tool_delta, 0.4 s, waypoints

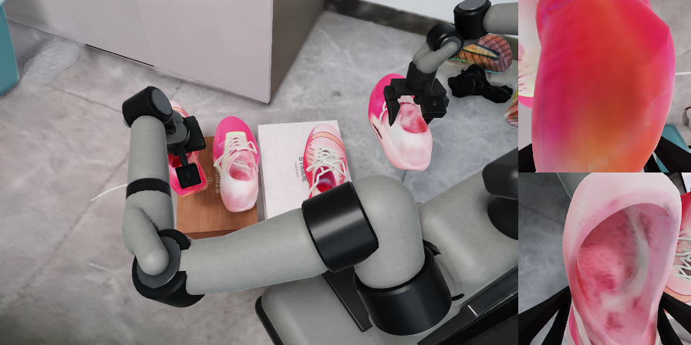R 340 737 631, 0 96 -28, -100 -1 -4, 77. L -183 759 566, -16 94 31, -93 -3 -37, 66. Camera 1077, 0 83 55, 100 0 0

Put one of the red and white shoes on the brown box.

R500500500500500500479 L533488581503501500478
